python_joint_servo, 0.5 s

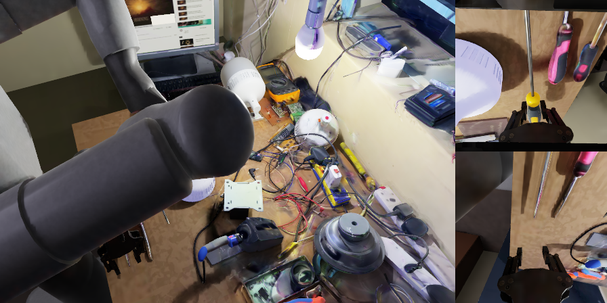R joints 106 5 -133 -126 119 56 -23, 140 -113 100, -10 -27 -96, 99 11 -13, 40. L joints -97 7 132 -100 -76 68 -22, 266 124 64, -14 35 -93, -99 5 16, 28. Camera 207 -435 825, 30 53 -80, 87 -49 0
right.servo_j([1.846, 0.090, -2.329, -2.208, 2.073, 0.986, -0.402])
right.gripper.move(0.040)
left.servo_j([-1.689, 0.124, 2.295, -1.751, -1.321, 1.189, -0.377])
left.gripper.move(0.028)

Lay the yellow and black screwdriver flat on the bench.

right.gripper.move(0.041)
left.servo_j([-1.640, 0.076, 2.342, -1.702, -1.400, 1.158, -0.293])
left.gripper.move(0.000)
